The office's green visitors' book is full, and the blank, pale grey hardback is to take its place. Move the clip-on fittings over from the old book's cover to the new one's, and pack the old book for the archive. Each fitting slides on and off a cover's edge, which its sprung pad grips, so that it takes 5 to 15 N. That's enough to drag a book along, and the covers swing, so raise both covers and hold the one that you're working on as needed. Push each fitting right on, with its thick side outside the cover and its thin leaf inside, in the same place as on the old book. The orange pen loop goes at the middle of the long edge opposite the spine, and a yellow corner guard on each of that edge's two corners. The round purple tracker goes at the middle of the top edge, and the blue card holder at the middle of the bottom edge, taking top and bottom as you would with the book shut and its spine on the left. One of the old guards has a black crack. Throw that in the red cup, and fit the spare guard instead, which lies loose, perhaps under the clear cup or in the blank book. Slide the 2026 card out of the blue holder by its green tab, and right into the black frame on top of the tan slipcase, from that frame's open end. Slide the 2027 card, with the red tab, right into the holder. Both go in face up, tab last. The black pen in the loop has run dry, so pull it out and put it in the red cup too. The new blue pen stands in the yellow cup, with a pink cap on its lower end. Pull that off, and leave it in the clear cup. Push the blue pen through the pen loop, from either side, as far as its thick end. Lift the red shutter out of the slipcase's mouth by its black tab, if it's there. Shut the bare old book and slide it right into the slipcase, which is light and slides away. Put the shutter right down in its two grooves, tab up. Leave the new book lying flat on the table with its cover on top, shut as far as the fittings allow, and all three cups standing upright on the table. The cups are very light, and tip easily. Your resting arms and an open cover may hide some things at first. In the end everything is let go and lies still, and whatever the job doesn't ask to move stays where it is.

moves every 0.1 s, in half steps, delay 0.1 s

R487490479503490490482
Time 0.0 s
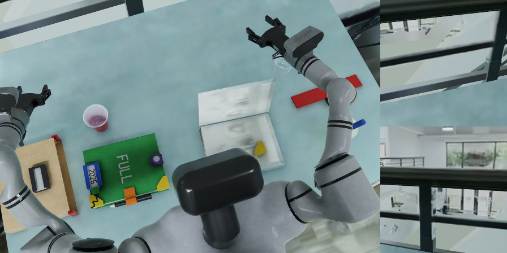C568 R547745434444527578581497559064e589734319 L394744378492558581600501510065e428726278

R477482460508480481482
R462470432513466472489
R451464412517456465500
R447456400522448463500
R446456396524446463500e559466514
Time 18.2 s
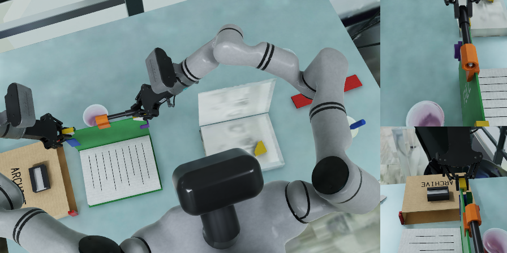C568 R466739361432571480473501596015e570692363 L421747348554582520526506404013e409692292

R542498513
R523498507
R509500505 Le494498492
Le494498492
hold
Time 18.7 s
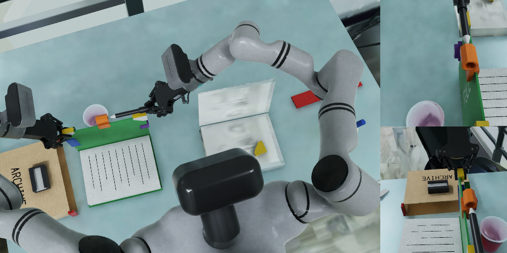C568 R473739363432571480473501596015e577692363 L421747348554582520526507404013e409693291

hold
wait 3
R491500508513488506490 L503500489510500503490
R483498516528476511490 L507502477517500505490
R469500520547462516490 L510508466522500504490
R458498523562450523490 L511510464524500505490
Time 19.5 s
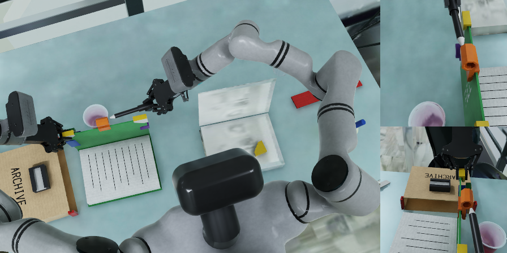C568 R471739366431570482460484590015e576693363 L422747345551581528526516405013e407699283

R452504519568446523490 L509508469520500504490
R451508517573446522490 L506506479514498502490e501522442
R450510512573448520490 L503504490506500502490e496504463
R450510512574448518490 L502502494
R448510512576448517490
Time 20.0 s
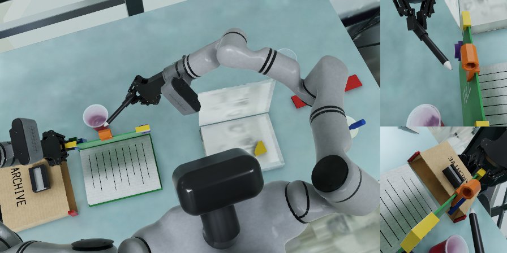C568 R459740371424564490436429530015e571698361 L423748340549579538526528408013e408707269

R448510512577450515490
R450510512578452513490
R450510512579454514490
R451510510580454512490
R451510510579456509490
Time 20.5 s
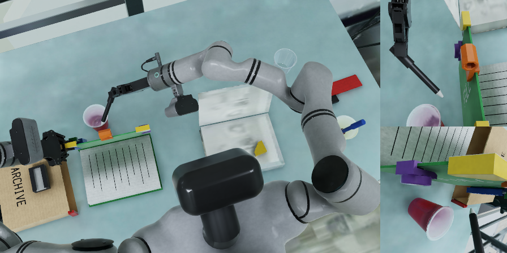C568 R447743375418558500452432444015e564702359 L423748340549579537525528408013e408707269

R455508509567464506490 Le495492490
R463506505555472504490 Le495492490
R472502502541480502490
R480504502529486500490
R489500501515492500490e492508493
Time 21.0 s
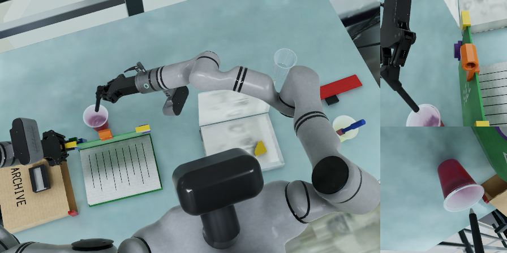C568 R438745378415553506477474406015e559704358 L423748340549579537525528407013e407706268

R496500499e495508494
R499502498
hold
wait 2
R497526497
R493548496
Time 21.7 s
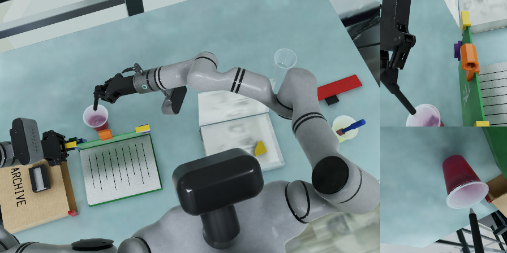C568 R437746378415552506478476406015e558705357 L423748340549579537525528407013e407706268

R492564491
R491566489
R491568489
R491568489
R490552491
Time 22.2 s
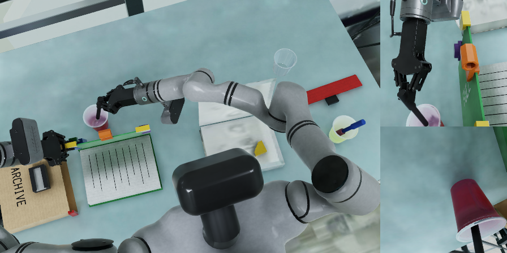C568 R436762377415553507478477405015e554712351 L423748340549579537525528407013e407706268

R493540489
R494518494
R497506497
hold
hold
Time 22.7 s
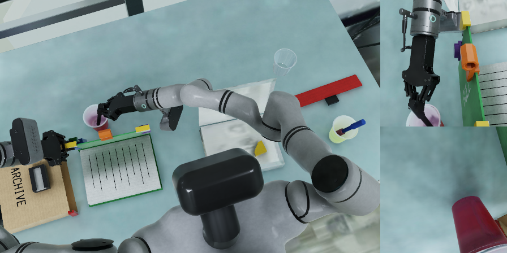C568 R435769375415553506478476406015e551715347 L423748340549579537525528407013e407706268

hold
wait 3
R500498500499500502526
R500498500499500502526
R502502501500500500521
R502502501500500500505
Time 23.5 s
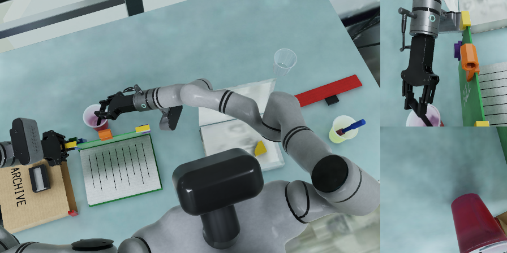C568 R434769375415552506478475406037e551716347 L423748340549579537525528407013e407706268

hold
hold
hold
hold
hold
R523488499
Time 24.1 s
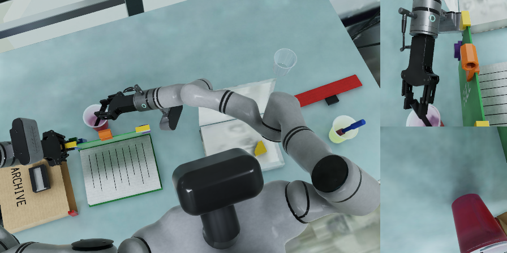C568 R434769375415552506478475406040e552716348 L423748340549579537525528407013e407706268

R545474497
R557454492476518497500
R558440482449534495500
R549426471433544494500e547480523
R542428473425552492500e525486514
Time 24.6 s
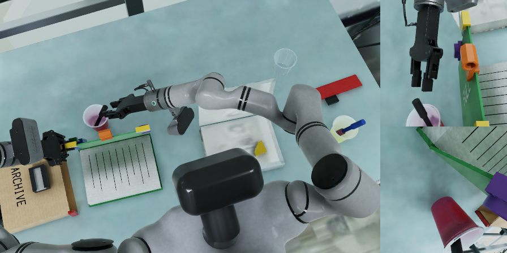C568 R444758370416555505463450421040e563714352 L423748340549579537525528407013e407706268

R537428467423556491500
R534430464427556493500
R530434463431554492500
R529434461431556494500
R527440460433556494500
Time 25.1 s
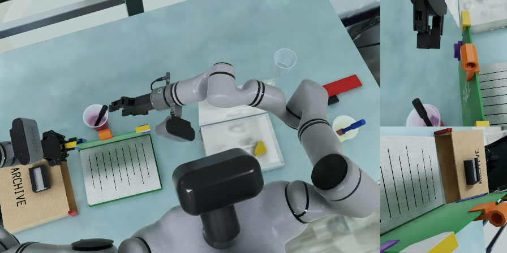C568 R454739361424564505436424511040e563712353 L423748340549579537525528407013e407706268

R527448460433558494500
R527470460435558493500
R525490459437558494500
R523524465447552494500
R518548470457542495500
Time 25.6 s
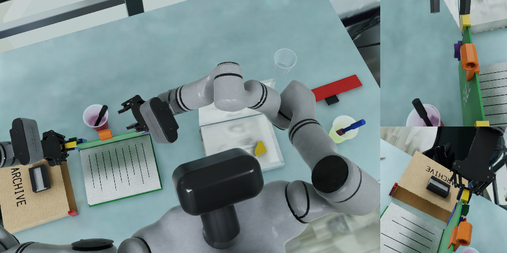C568 R461733352429571505457452577040e556711352 L423748340549579537525528407013e407706268

R515548479468532495500e515522486
R508536486478522497500e519508499
R505516497492510500500
R504504501
hold
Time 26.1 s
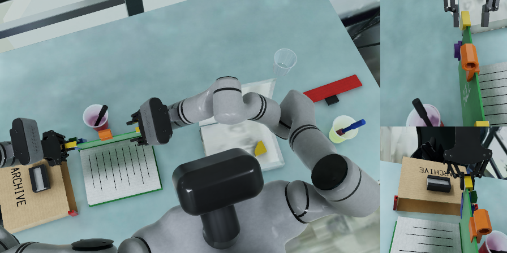C568 R463741348433574504474472593040e557716349 L423748340549579537525528407013e407706268

hold
hold
R485516502500500500488
R470534503500500500488
R466538500500500500493
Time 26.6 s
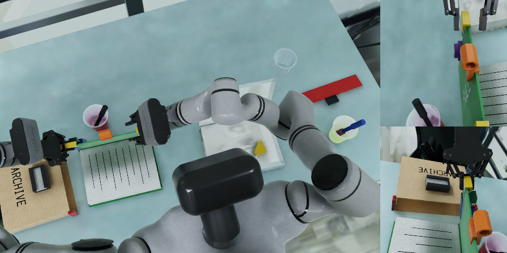C568 R461744349433574504474472592033e557716349 L423748340549579537525528407013e407706268

R471532500e502494507
R484516499e507488512
R496502505
hold
hold
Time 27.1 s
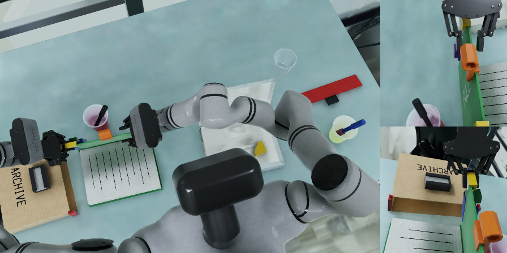C568 R457749349432574504474472592029e557716349 L423748340549579537525528407013e407706268

hold
R498500499500500500471
R498500499500500500471
R498500499500500500484
hold
hold
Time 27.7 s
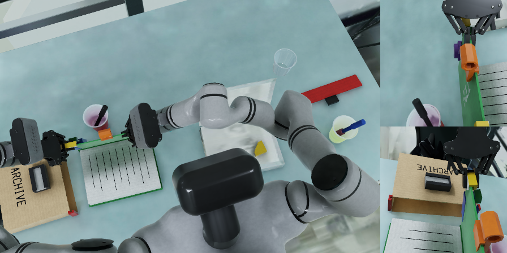C568 R457749349433574504474472592003e557716349 L423748340549579537525528407013e407706268

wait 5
L493492496
L488486492
L484482491
R503502503e512484516 L483484493
R503502503e515482519 L481482492
R505500506 L480480492
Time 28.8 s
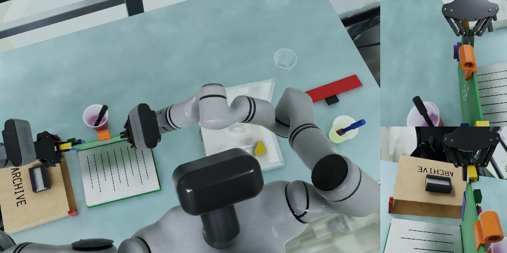C568 R456749348432573503474472593003e557715350 L421745338549579537525528407013e405703267

R503500505 L481482492
L487486494e489480488
L492492498e493486489
Re508492509 L494496498
Re508492509
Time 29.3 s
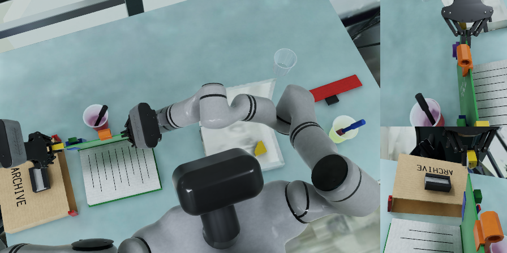C568 R457749349432574504475472592003e558714351 L418742336549579537525528407013e404699266

hold
hold
hold
L492494520
L486486540
L486482573501496498490
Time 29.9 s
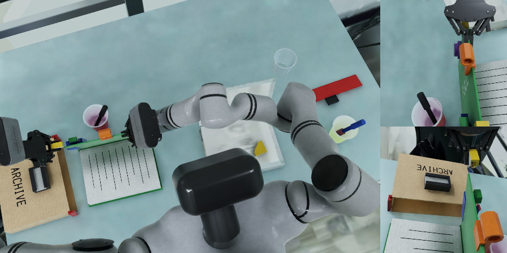C568 R457749349433574504474472592003e558713352 L417741338549579537526528407013e404698269

L486484594501494498490
L507518600496478493490
L529550597492462485490
L544576574489454476490
L549578559488450471490
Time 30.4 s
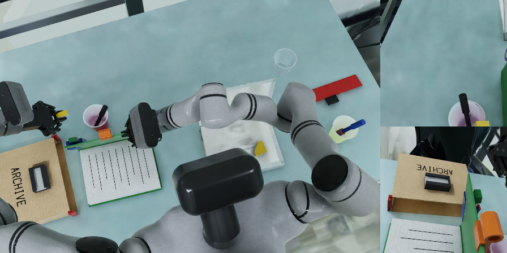C568 R457749349433574504474472592003e558713352 L419747363547575546553518417013e407699282

L542574540489456476490
L536562534492466479490
L526544525494476484490
L520534517495482488490
L510516509499492496490
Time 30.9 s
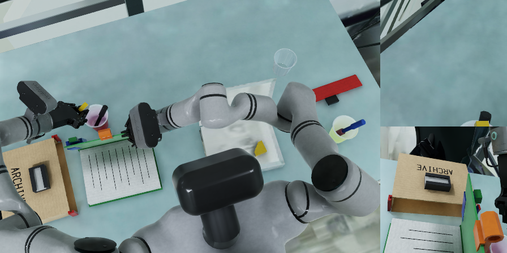C568 R457749349433574504474472592003e558713352 L426760371545571554576501435013e414711281

L504508501
hold
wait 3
L504526501
L508552502
L508558500
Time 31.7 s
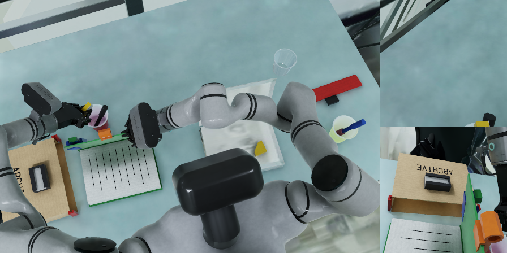C568 R457749349433574504474472592003e558713352 L427765372545571555577501436013e416714281

L508548502
L504526501
L502508499
hold
hold
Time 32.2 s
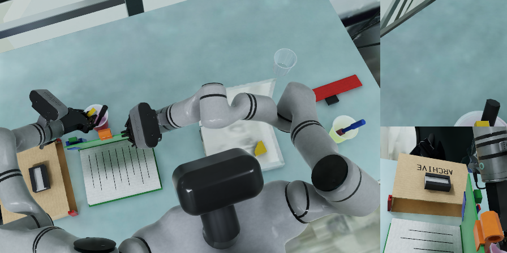C568 R457749349433574504474472592003e558713352 L429773372545571555577500436013e418717281

L499498502498498499514
L499498502498498499512
L500500500500500500510
hold
hold
hold
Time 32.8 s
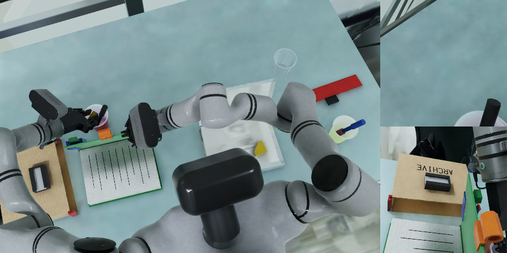C568 R457749349433574504474472592003e558713352 L428773372545571555578500437024e418716281

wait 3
L498476499
L494450498
L472428483501504502500
L452420465501506504500
L428420447503506505500
L418428433502508507500
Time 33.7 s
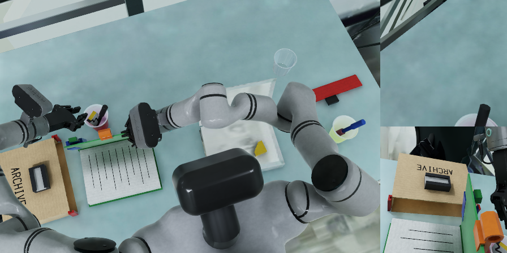C568 R457749349433574504474472592003e558713352 L420756366546571554575502434024e411709278

L411438421502512509500
L416438420503518511500
L458476425508538521500
L501510434514556529500
L535542452510550522500
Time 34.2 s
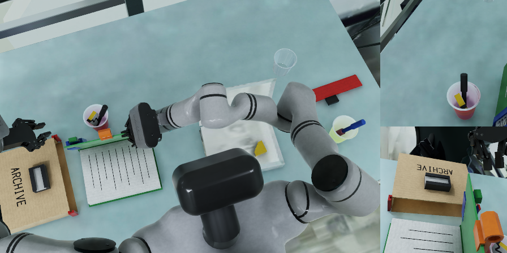C568 R457749349433574504474472592003e558713352 L407748346548575545550518416024e404698273

L549552475509540517500
L545544489507530512500
L531532493504520507500
L513516498501510504500
L502506499
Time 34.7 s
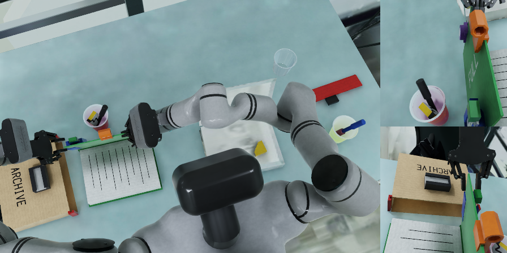C568 R457749349433574504474472592003e558713352 L416756342550578537527527407024e406703272

hold
hold
hold
L500500500500500500518
L500500500500500500518
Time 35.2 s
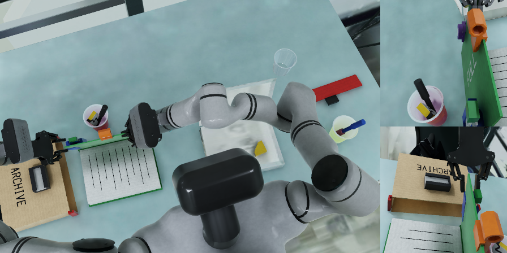C568 R457749349433574504474472592003e558713352 L416757342550578537526527407027e406703272

L500500500500500500512
hold
hold
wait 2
L512518508
L522536517
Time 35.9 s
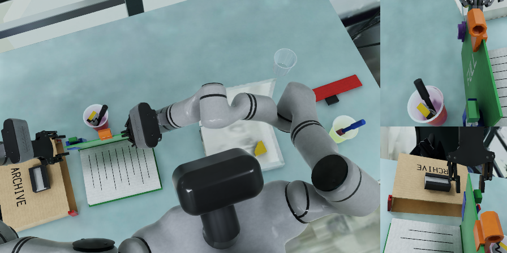C568 R457749349433574504474472592003e558713352 L416758343550578537526527407042e407704272

L526540516
L524534516502500501500
L514520508
L506508502
hold
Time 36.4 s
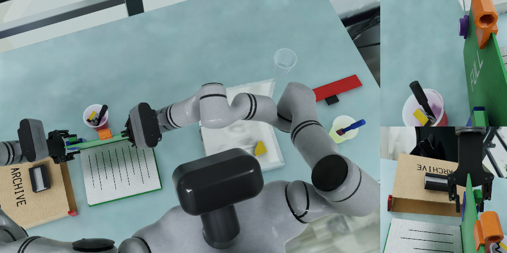C568 R457749349433574504474472592003e558713352 L421764346550578537526528407042e409708273

hold
hold
L500500500500500500460
L500500500500500500460
L500500500500500500472
L500500500501500498480
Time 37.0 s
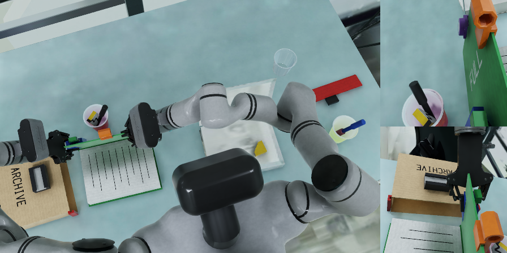C568 R457749349432574504475472592003e558713352 L421764346550578537526528407022e409708273

L500500500501500498480
L500500500500500500480
hold
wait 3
L490500499
L482500497
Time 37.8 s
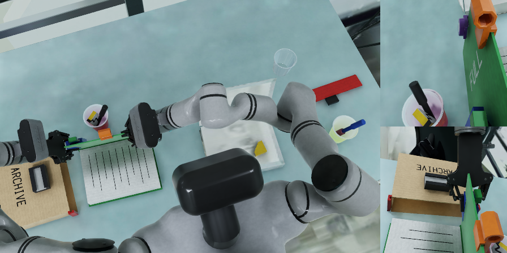C568 R457749349432574504474472592003e558713352 L421765346551578537525528407022e409708273

L475500494
L473498494
L475498494
Re508490509 L474498496
Re507488511 L473498494
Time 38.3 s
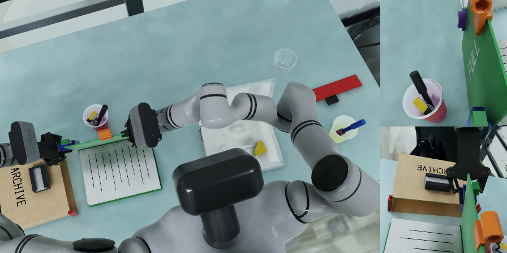C568 R457749349432574504474472592003e558712352 L415765344550578537526528407022e408705274

L467496492
L469496493
L475496494
R497498510492500500498 L487498496
R494496521484500497498 L496498501
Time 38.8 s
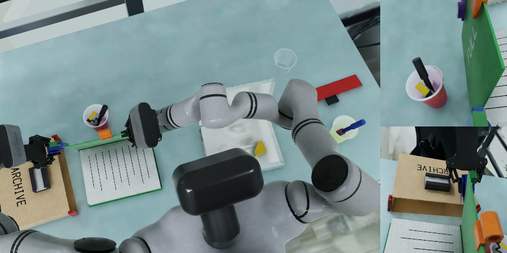C568 R457749349433574502474474593003e558710354 L408765342550578537526528407022e406701277

R493496529479502494498
R492496533475502492498
R494496527481502494498
R497498518487502496498
R498500508492500498498
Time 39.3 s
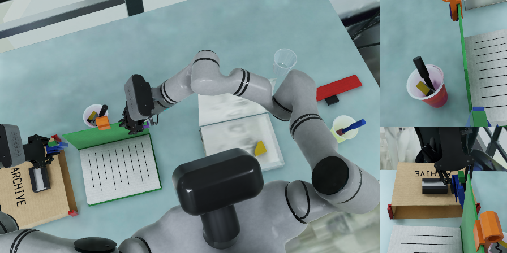C568 R455747356436576490474490596003e556705356 L408765343550578537526528407022e406700277

hold
hold
hold
hold
R501500498500500500526 L509498478
R501500498500500500526 L518498455
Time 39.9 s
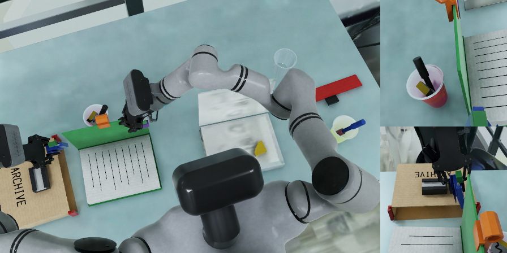C568 R455747356436576489474492596006e555704357 L408764342550578537526528407022e406701276

R500500500500500500520 L542504431
L564504421497500497490
R518480503 L595502456495500496490
R534460506 L614500497492500498490
R568456525496500499500 L622494524495502496490
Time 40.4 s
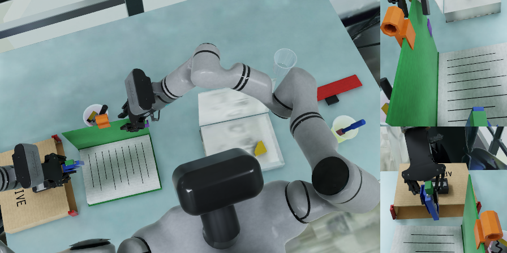C568 R457745356436576489474493596028e557703357 L425763330551579535526524407022e410711260

R599466540490502497500 L620494532494502498490
R618480559487504496500 L620492538496504499490
R624488560485504495500 L621490541497504497490
R628492562483506495500 L622492539495502496490
R626490559483504495500 L624490540494504498490
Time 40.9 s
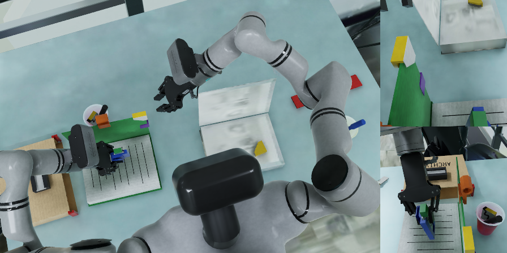C568 R483737367438576481474503596028e574699361 L456762338553580529527516405022e417719268

R629494556485504495500 L624488540496504499490
R629496552487504496500 L623486542497504497490e553518581
R632506546490504497500 L626488540497504497490e560512583
R631508542494504498500 L626490538494504498490
R631514536495504496500 L606488557494504498490
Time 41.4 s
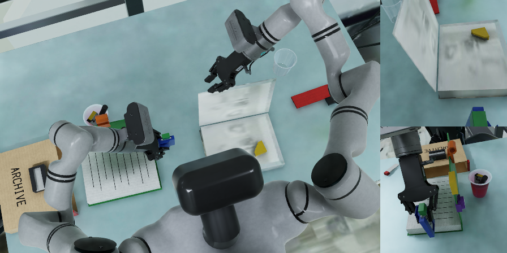C568 R519737381440575473474514596028e590693360 L490760348554581522526509404022e429722289

R628514533 L586488576
R611512525 L539492579501500498490
R596512521 L501494573
R569510515 L485496558
R547508510 L491494543
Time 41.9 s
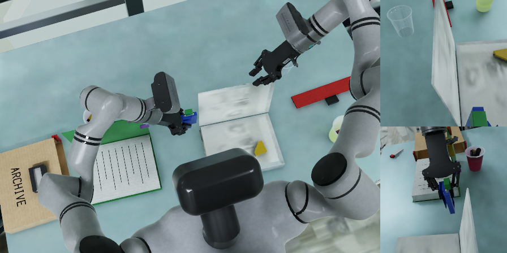C568 R544740387440575473475515596028e597687358 L498760365555581520524507403022e437716303

R521502506 L498496520e495480515
R508500502 L500494508e492488506
hold
hold
hold
